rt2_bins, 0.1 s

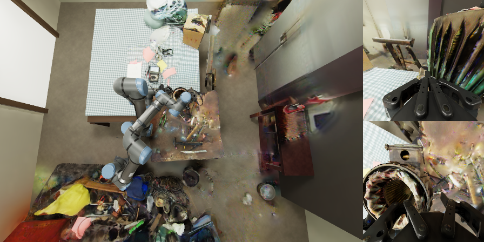R 387 577 178, -5 10 -99, 76 -64 -10, 74. L 244 694 82, 83 47 -31, 49 -87 0, 1. Camera 480 245 1391, -5 14 -99, 94 35 0

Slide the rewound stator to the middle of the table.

0 128 128 128 128 128 128 38 129 127 128 128 128 128 255
